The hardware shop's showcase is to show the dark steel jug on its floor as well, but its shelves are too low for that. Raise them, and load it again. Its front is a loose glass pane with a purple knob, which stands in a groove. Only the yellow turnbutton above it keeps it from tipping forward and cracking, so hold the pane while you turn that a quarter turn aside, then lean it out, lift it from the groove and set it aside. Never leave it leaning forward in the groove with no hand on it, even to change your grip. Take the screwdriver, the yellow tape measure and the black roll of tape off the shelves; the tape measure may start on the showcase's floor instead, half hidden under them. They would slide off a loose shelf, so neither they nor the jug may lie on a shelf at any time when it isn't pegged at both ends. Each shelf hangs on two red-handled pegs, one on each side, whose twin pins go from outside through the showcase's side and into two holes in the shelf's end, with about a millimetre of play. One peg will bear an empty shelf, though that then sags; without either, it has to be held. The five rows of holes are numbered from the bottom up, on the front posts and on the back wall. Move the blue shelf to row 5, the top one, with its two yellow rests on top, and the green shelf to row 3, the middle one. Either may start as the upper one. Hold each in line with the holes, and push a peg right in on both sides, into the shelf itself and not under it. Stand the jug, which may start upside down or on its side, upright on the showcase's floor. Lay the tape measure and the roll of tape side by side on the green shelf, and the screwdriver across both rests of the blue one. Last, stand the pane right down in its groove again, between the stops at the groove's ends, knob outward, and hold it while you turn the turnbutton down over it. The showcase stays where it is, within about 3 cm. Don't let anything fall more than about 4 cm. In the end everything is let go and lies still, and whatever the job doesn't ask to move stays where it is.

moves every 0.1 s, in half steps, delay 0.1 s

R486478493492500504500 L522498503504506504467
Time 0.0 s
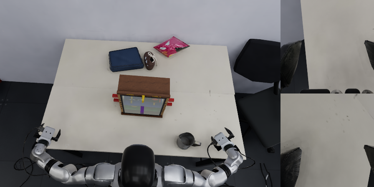C565 R617760308495555583571443542084e582726249 L382755317495553585585546476084e424726256

R471458485482500509500 L544494504510512509467
R455430488481498513500 L567484511519516511479
R448416499483498515500 L573472518525518513500
R448418495483500517500 L573472518523518513500
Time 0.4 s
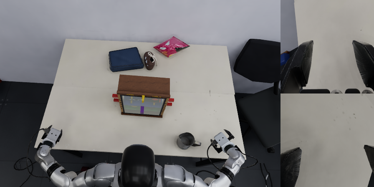C565 R613755304492566575573452550084e583720242 L390756317499551586581551471052e425728249

R443424489481500517500 L573472516523520515500
R441428485481500517500 L575476512521520515500
R443434483481500515500 L573478510521520515500
R439450479481502515500 L575480508521520517500
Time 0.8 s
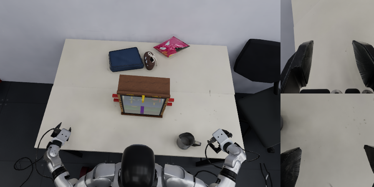C565 R603744300485576564576468556084e583711237 L403753319506540591573561469051e428731242

R433464475481502513500 L579482508521520517500
R437476475483502511500 L574486506519518515500
R439486473485502511500 L576486506519520515500
R438498471485502511500 L578486506519520517500
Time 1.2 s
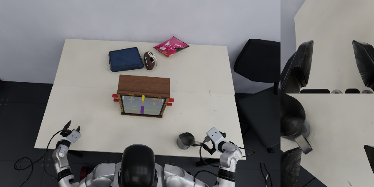C565 R592739296479582553577481560084e583706235 L416750321514530594563571468051e430733238

R445502473485502511500 L572488504517520515500
R443504473485504511500 L574488504519520515500
R440506471483504511500 L578488504519520515500
R445506473484504509500 L574490504519518515500
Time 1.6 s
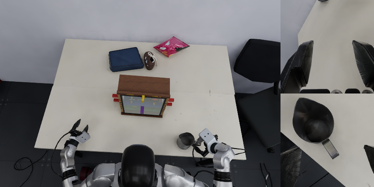C565 R580739292472585544578493563084e582705233 L429748322523523595552579469051e432736237

R471504481490504505500 L578488504519520515500
R492500492 L580490504519520515500
R506498498 L576490504517520513500
R508498500 L578490504517520515500
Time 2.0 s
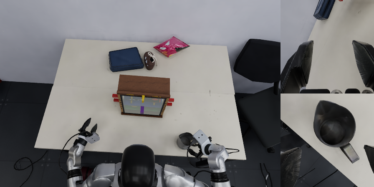C565 R574740289469587538578499563084e582705233 L443746324532515593541587472051e435739237

R508498500 L580490504519520515500
R506498500 L576490502517518513500
R506498500 L578492502517518513500
R504498500 L582490504519520515500
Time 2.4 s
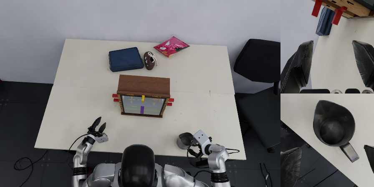C565 R575740289470587539578499562084e582705233 L458744325543509590528593477051e437742240

R504500500 L576492504517520513500
L578492502517520513500
L582492502517520513500
L578490502517518511500
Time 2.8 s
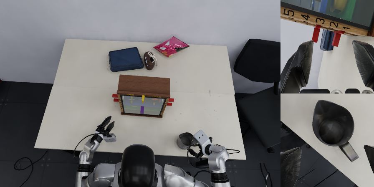C565 R575740289470587539578499562084e582705233 L469742326552505585518597483051e438745243

L578490502517520513500
L578492502517520513500
L576492502517518511500
L552496499510512505500
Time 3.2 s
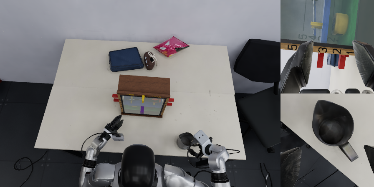C565 R575740289470587540579499562084e582705233 L484740327563501578507600493051e441749249

L544496498508510506500
L542494498508510506500
L542492500508510504500
L536492498506510504500
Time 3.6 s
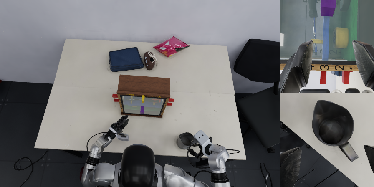C565 R575740289470587540579499562084e582705233 L490740327567500574503600497051e442750253

L530494498504508502500
L528494499504506502500
L526494501504506500500
L524494501506506500500
